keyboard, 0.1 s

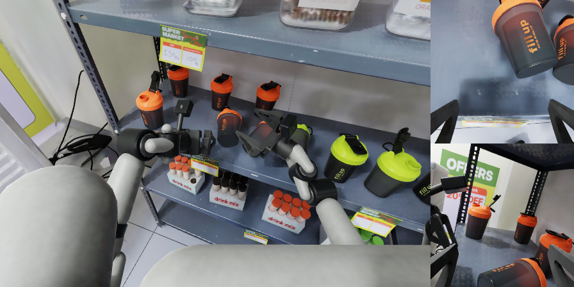R 98 380 450, -79 -25 56, 61 -26 75, 89. L -39 456 456, 47 60 65, 88 -28 -38, 89. Base. Camera 532, 1 72 70, 100 -1 0

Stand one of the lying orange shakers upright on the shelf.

B -1 -5 0.0
